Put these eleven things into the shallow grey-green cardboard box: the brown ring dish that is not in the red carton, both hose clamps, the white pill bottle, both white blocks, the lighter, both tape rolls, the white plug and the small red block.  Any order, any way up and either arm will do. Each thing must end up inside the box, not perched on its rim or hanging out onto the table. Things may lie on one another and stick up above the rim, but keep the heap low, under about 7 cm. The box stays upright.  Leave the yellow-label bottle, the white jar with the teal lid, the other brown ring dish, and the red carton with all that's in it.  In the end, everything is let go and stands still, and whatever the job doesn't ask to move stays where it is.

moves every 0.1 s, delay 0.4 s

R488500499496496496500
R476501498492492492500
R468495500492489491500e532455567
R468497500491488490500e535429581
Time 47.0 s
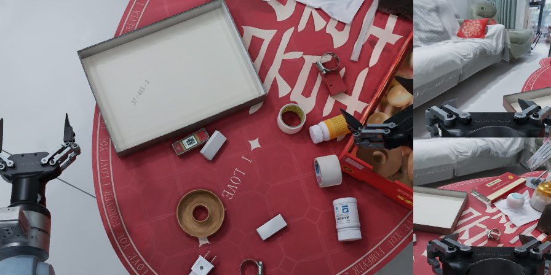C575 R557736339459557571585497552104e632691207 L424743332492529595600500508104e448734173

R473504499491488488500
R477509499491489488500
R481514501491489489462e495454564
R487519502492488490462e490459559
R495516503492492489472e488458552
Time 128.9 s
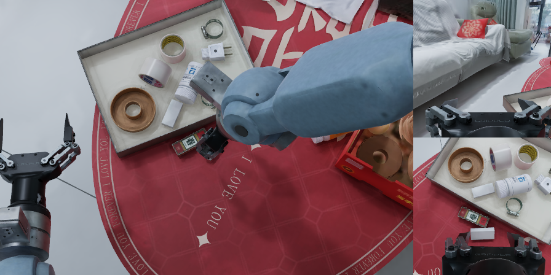C575 R498761326484598515563498578067e565615308 L424743332492529595600500508104e448734173

R500505494500499502500
R500503497
R501502498
hold
hold
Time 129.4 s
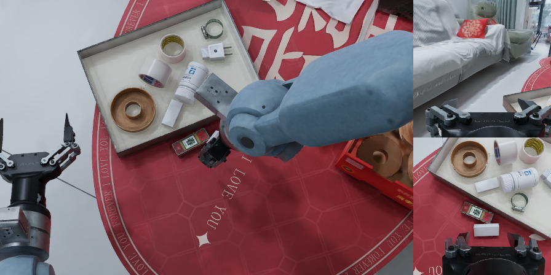C575 R498764324482597515562499578067e567619309 L424743332492529595600500508104e448734173

R499506500
R498510501
R499511502
R499509503
R499508502
R499508502
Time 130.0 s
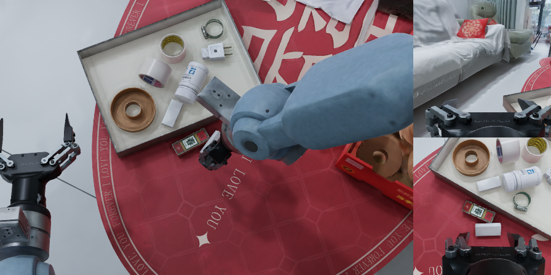C575 R498766323481597515562500579067e568620309 L424743332492529595600500508104e448734173

R499508503
R500507503
R500503502501500499460
R500500501501500499460e504504501
R500499501500500500460e506503500
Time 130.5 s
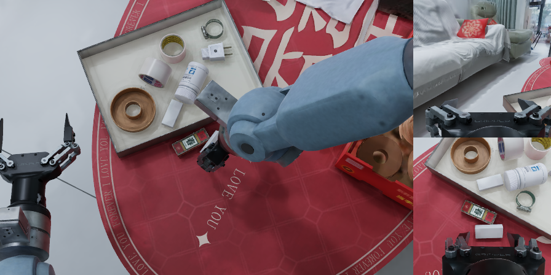C575 R497771324481597515562500579067e566624311 L424743332492529595600500508104e448734173

R500500499500501501460
R500500500500500500460
R501500499500500500460
hold
hold
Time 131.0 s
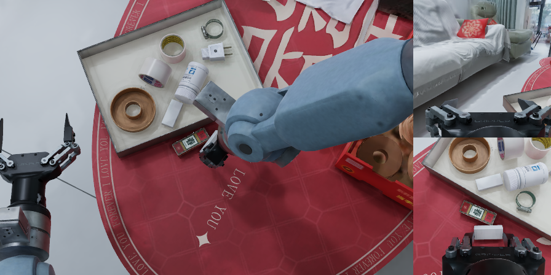C575 R497772324481597516562499579050e566626311 L424743332492529595600500508104e448734173

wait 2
R501484501
R500468502500498500490
R487457511502494501490
R477455516503491501490
R471470522503491501490e494489497
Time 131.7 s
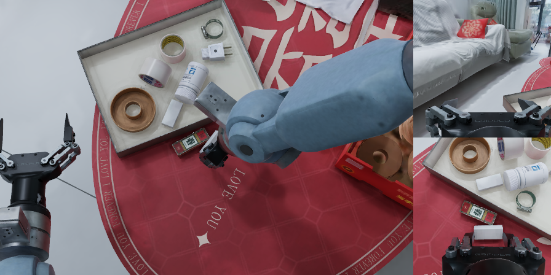C575 R497771324481597515562499579050e567625311 L424743332492529595600500508104e448734173

R469487526503493502490e487502503
R470497525502494501490
R481498516502496500490
R480498518502496501490
R475500519501494501490
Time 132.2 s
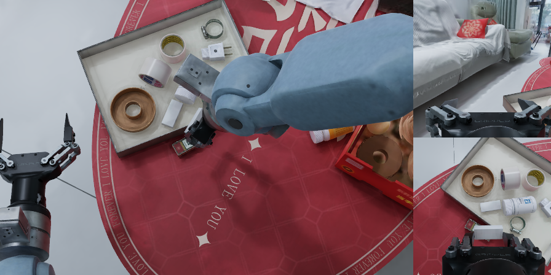C575 R489755330478596516552498585050e567615307 L424743332492529595600500508104e448734173

R469499525502493501490
R480499518502496501490
R481499518502496501490
R475500520502494501490
R469499524502493501490
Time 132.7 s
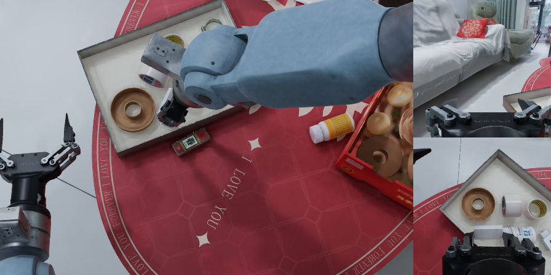C575 R475754340475596516541496591050e557618309 L424743332492529595600500508104e448734173

R480499517502496501490
R480499519502497501490
R475501520502494501490
R470501525502493501490e481520504
R481500518502496501490e491516503
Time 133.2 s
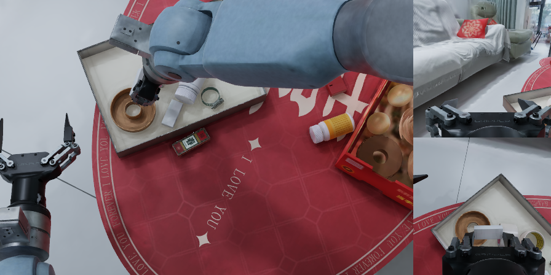C575 R465754348472595516533494594050e549622310 L424743332492529595600500508104e448734173

R484510515502497501490
R483519512501495501490
R485522511501496501490
R489517513501497501490e493525503
R493509508e499518503
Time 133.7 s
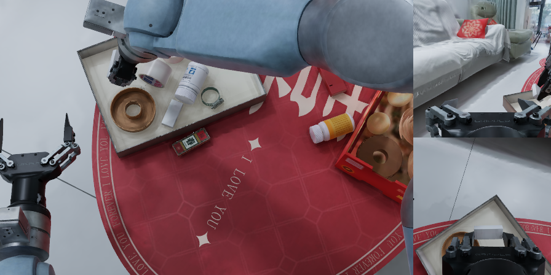C575 R454755356470594516524491597050e542629311 L424743332492529595600500508104e448734173

R496508503500500501490
R499509502501499500490
R499511501
R499510501e503513502
R499508501500499500490e505514502
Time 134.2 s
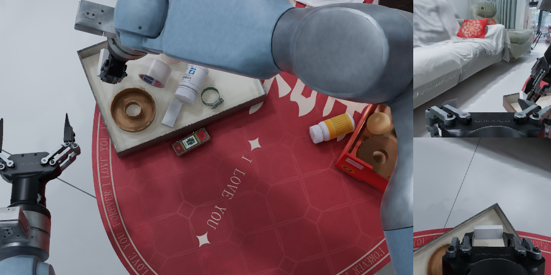C575 R448763360467593515517490598050e537639312 L424743332492529595600500508104e448734173

R498507500
R498506501500499501490
R498506501
R500505500500500500514
R499503500500500500512
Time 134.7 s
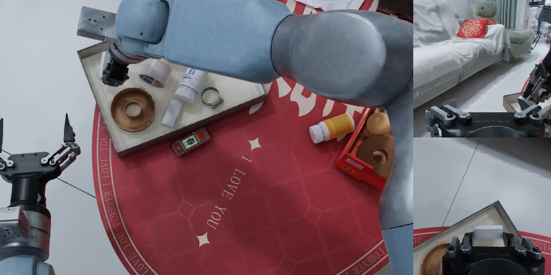C575 R448769361467593515515489598050e538644313 L424743332492529595600500508104e448734173

R499501500500500500510
Re503505501
Re503504501
hold
hold
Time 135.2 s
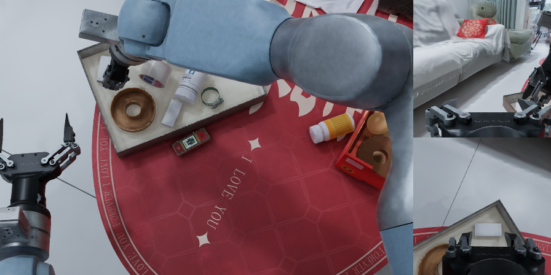C575 R448770361467593515515489598060e537646313 L424743332492529595600500508104e448734173

hold
R500483501500502500500
R502467501499505500500
R516459500499508501500
R532463497499511500500
R539480494498510499500
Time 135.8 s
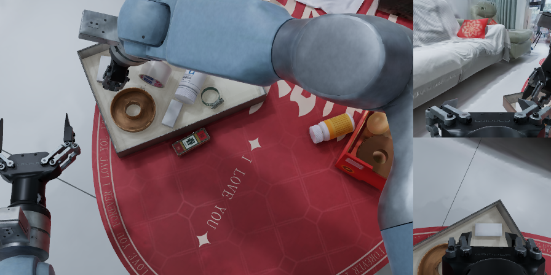C575 R448770360467593515515489598060e539646313 L424743332492529595600500508104e448734173

R533492492498508500500
R535500492498508500500
R521500495499504500500
R521499495499505500500e506483496
R529499496498508500500e510480495
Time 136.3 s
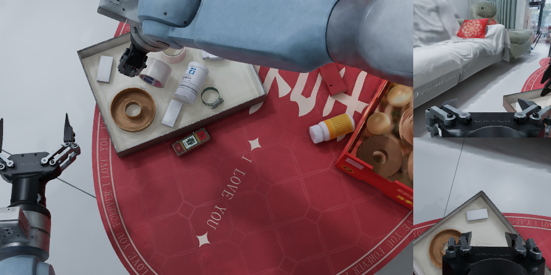C575 R461755361470593519532491594060e552635314 L424743332492529595600500508104e448734173

R539499499499508498500
R524500498499505499500
R522501495499505500500
R529500496499508500500e511484494
R538500497498510499500e512481493
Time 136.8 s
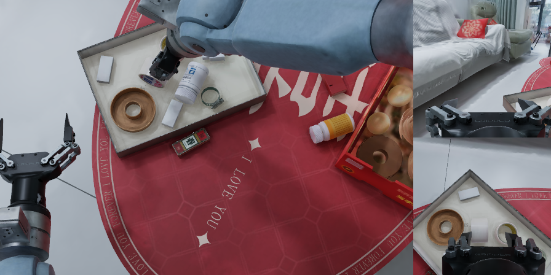C575 R476755360473594520544493589060e562629313 L424743332492529595600500508104e448734173

R524499498499505499500
R523500498499505500500
R530500496499508500500e513489494
R538500497499510499500e516487492
R523499497499505499500
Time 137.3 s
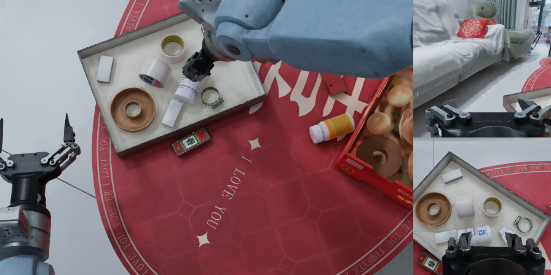C575 R491755359477595522556495582060e570623310 L424743332492529595600500508104e448734173

R522500497499505500488
R529499497498508500488
R538500497498510499492e517491491
R523499498499506499500e505490494
R523500498499505500500
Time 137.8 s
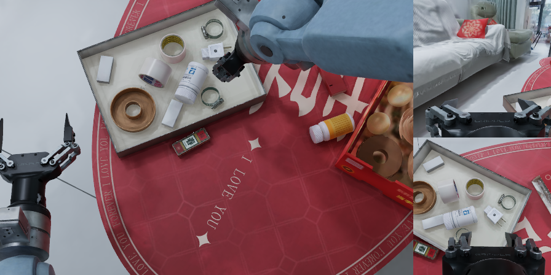C575 R504755359479595523566496575059e577620308 L424743332492529595600500508104e448734173

R530500497499507500500
R538500496498510499500
R521499497499506500500
R522499498499505500500
R530500497499507500500e512494491
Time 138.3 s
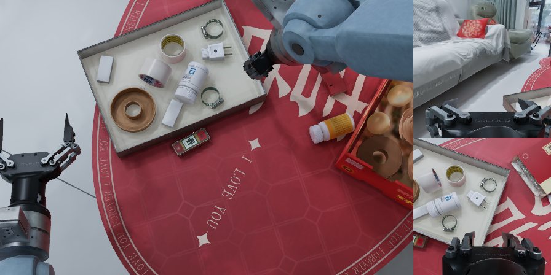C575 R518755358483596523575497566049e584617305 L424743332492529595600500508104e448734173

R538500497499509499500e515493489
R522500497499506500500
R522503498499506500500
R528505498499507500500
R532506498498507499500
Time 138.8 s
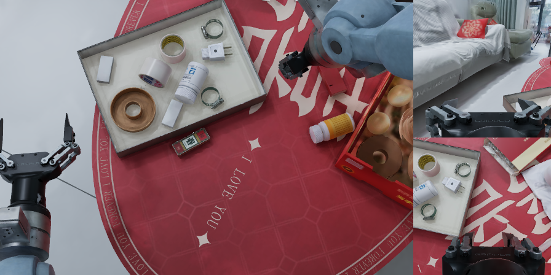C575 R534755357487596523584498555049e592616300 L424743332492529595600500508104e448734173

R522504498499505500500
R513507500500505500500
R508512500500504500500e494502505
R506514499499503500500e492503507
R506511500
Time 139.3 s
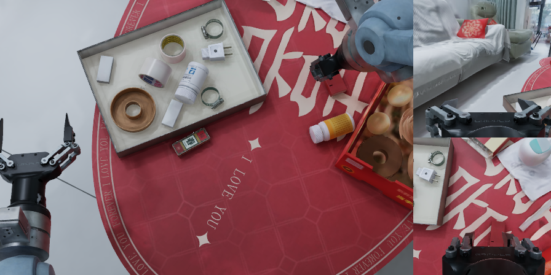C575 R547757356490597522589499545049e598616297 L424743332492529595600500508104e448734173

R505509500500502500500
R504508500500502500500
R504507500
R504507501499502499500
R504507501
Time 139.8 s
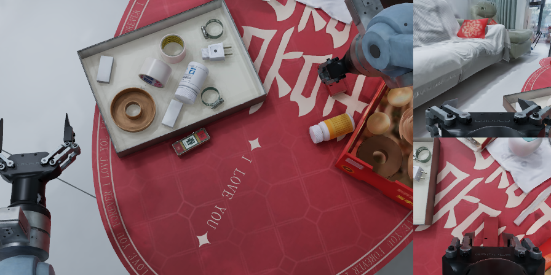C575 R550762356491597522592500540049e598618298 L424743332492529595600500508104e448734173

R502504501
hold
hold
hold
hold
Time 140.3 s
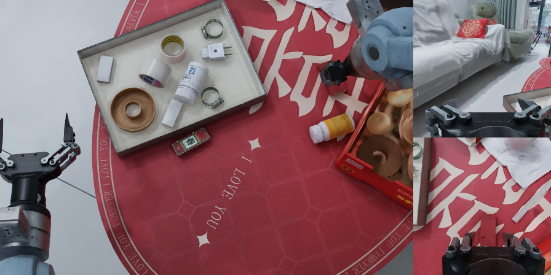C575 R552766356492597521593499537049e597620300 L424743332492529595600500508104e448734173

hold
R499505501
R499509501499501500500
R499509501
R499507502498500500500
R499507501
R499507502499500499500
R499507501
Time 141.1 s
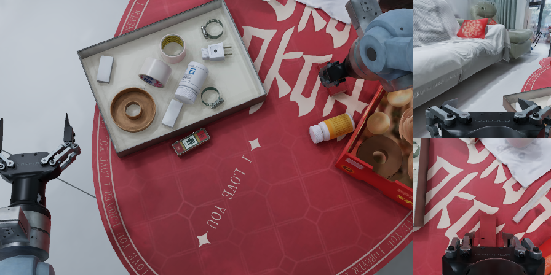C575 R552768357492597521593499537049e596622301 L424743332492529595600500508104e448734173

R499503501499500500460
R501500500500501500460
R500499501500501500462
R499499500500500500470e496497501
R499499500500500500470
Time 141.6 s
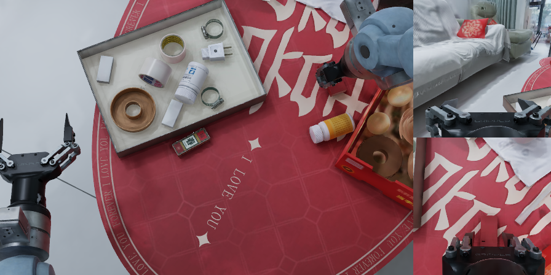C575 R552771357493598519593500537044e594624303 L424743332492529595600500508104e448734173

R500499500500500500470
hold
hold
hold
R500484500
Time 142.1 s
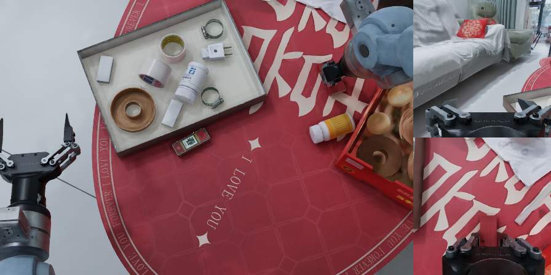C575 R552772357493598519593499536030e593623303 L424743332492529595600500508104e448734173

R499470499
R486460501
R474458499
R464472500
R462488501500498500490
R464497498
R464498500
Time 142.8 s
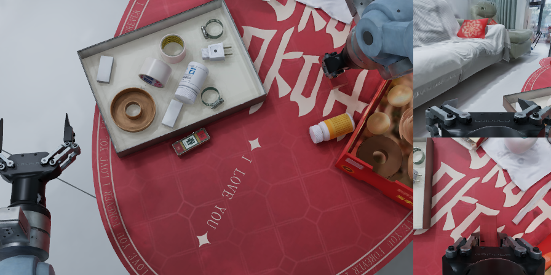C575 R549760357494598518593499536030e593617300 L424743332492529595600500508104e448734173

R464499501
R464501500e487511510
R464502501e489515510
R462503499
R462503500
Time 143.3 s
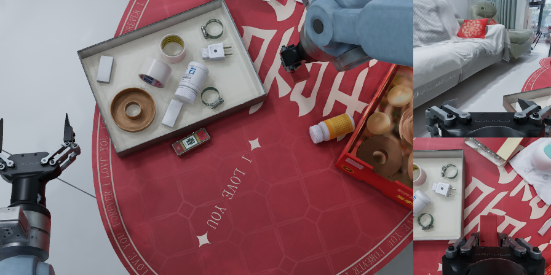C575 R530754357493598518593500537030e583613303 L424743332492529595600500508104e448734173

R469513501501499500490
R478521502e495529512
R486523499e502532511
R487518499
R492509501
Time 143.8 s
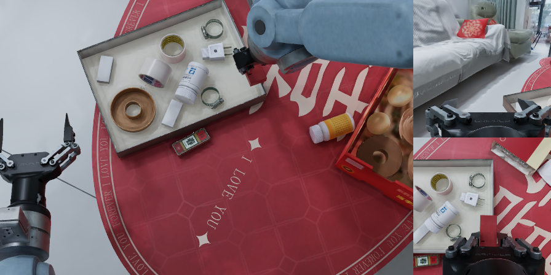C575 R510756356493598519593500538030e574619308 L424743332492529595600500508104e448734173

R497509501
R499510501e507517503
R498512499e509520503
R499510499
R499508500
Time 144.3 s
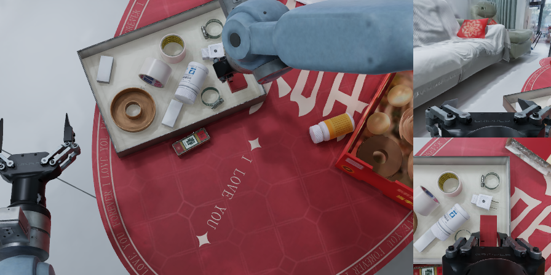C575 R506764356493598519593499538030e571629311 L424743332492529595600500508104e448734173

R499507501
R499507500e504512501
R499507500e506513501
R500505500499500501514
R500502500499500500512
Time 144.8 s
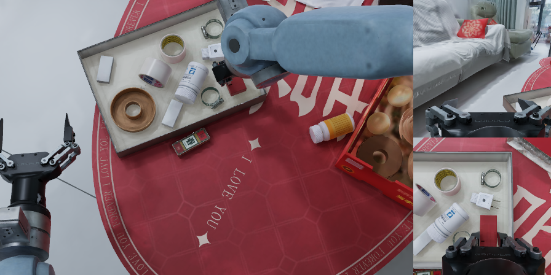C575 R505768356493598519593499538030e573634312 L424743332492529595600500508104e448734173

R500500501500500500510
hold
hold
hold
hold
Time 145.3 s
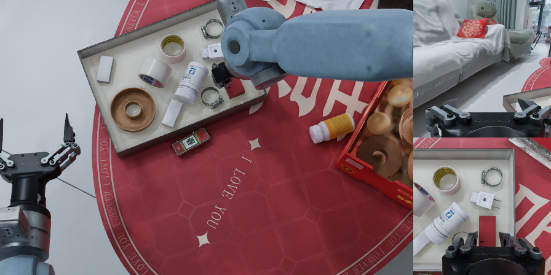C575 R505771356493598518592500538040e574637313 L424743332492529595600500508104e448734173

R499487498
R498473496500499500500
R489466485502497501500
R481469470502496501500e512490495
R478483461500496501540e509501498
R478493464500496501540
R483500465500496500532
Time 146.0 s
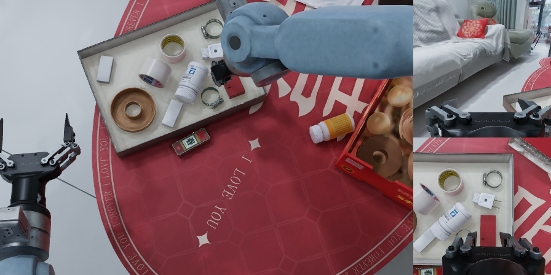C575 R504764355493598519592499539041e575634312 L424743332492529595600500508104e448734173

R482502467500496500513e498512503
R483505469500497500500e499518504
R484507471500498501500
R489504479
R493507486500498500500
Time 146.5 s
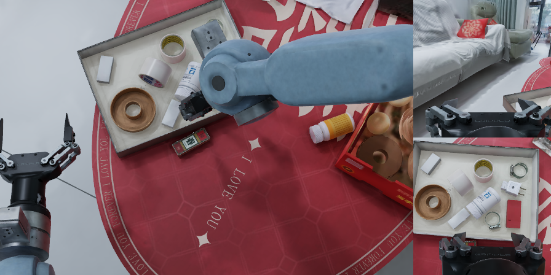C575 R495758339491597521589499545082e577633311 L424743332492529595600500508104e448734173

R496511491e501519502
R497513492500499500500e503521502
R498511492
R498507495500499500500
R498506496
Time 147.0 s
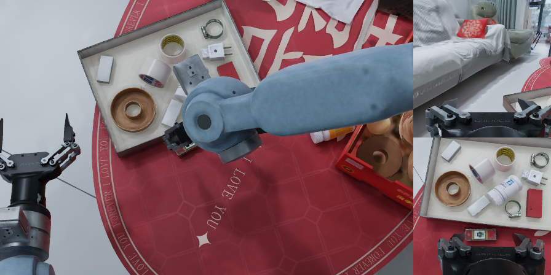C575 R489761328489597521588499548084e575639313 L424743332492529595600500508104e448734173

R498507496e501511501
R499507496e502513500
R499506496
R500503499
hold
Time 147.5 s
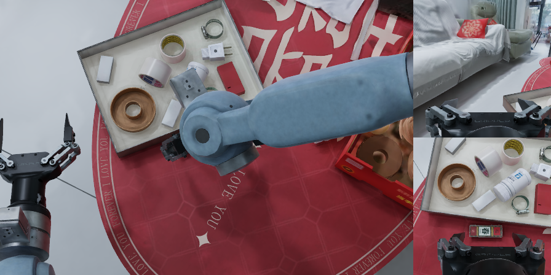C575 R488765326488597521587500549084e575644313 L424743332492529595600500508104e448734173

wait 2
R499505502501499500500
R499509503
R500510501
R500508502
R500507502
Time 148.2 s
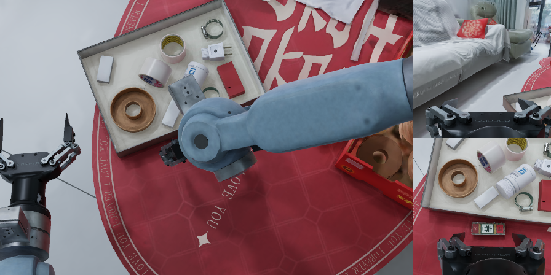C575 R487767325488597521587500549084e575648313 L424743332492529595600500508104e448734173

R500508502e501510500
R500508502e501510500
R501504500499500500460
R501500500500500500460
R500499501500500500460
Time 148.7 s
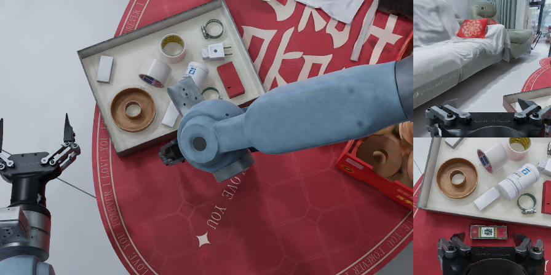C575 R487771326488597522587499550084e574650314 L424743332492529595600500508104e448734173

R501499500500500500460
R501499500500500500460
R500499500500500500460
hold
hold
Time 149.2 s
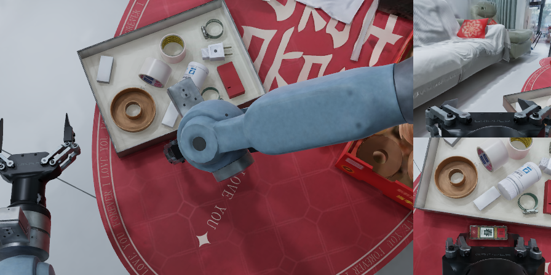C575 R487772326488597521587499550066e574651314 L424743332492529595600500508104e448734173

R500484500
R500468500
R496453504501496501490
R494447506502492501490e518482494
R488459517502491501490e510489497
R482475523501490501490
R483483528502491501490
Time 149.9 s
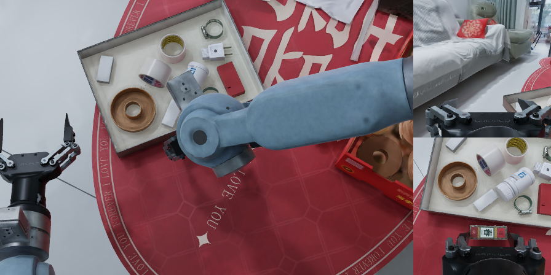C575 R487764326489597521586499551066e576648313 L424743332492529595600500508104e448734173

R481489531503492501490
R480496532502491501490
R480499532501491501490e478490504
R490500522501496500490e481483502
R491499524502495499490
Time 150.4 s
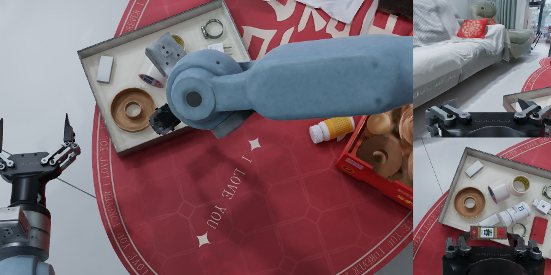C575 R479748336483596522575498566066e576641313 L424743332492529595600500508104e448734173

R484500527502492500490
R481500533502492500490
R489500521501495500490e474478499
R493503524502495500490e477486499
R488511528502492500490
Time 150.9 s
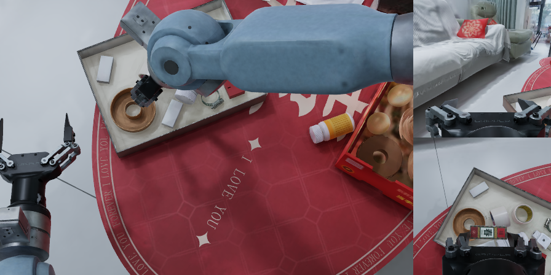C575 R471748347480596521565498576066e568638314 L424743332492529595600500508104e448734173

R485514530502492500490
R490523522501493500490
R496529515502493500490e478508500
R499529508501494500490e480506499
R501522507501495499490
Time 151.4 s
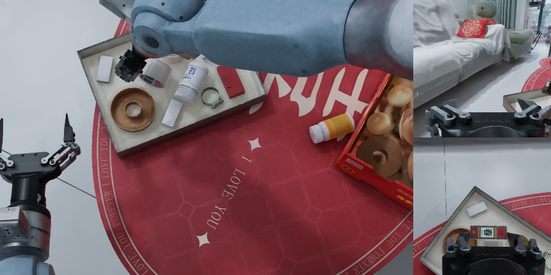C575 R461752360475595519552496585066e554636314 L424743332492529595600500508104e448734173

R501512507
R501511503500498500490
R500511502
R501512501500499499490e492503499
R501510500e492501499
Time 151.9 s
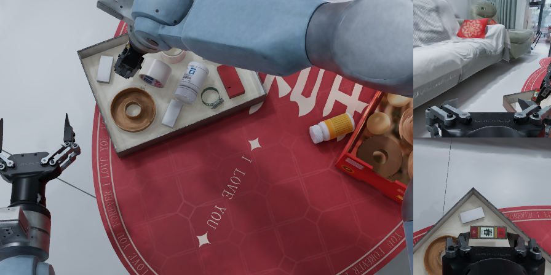C575 R459763364473594518543495590066e546640314 L424743332492529595600500508104e448734173

R501507501501499500490
R502507502
R502509500500498500490
R501508500
R501504501500500500514
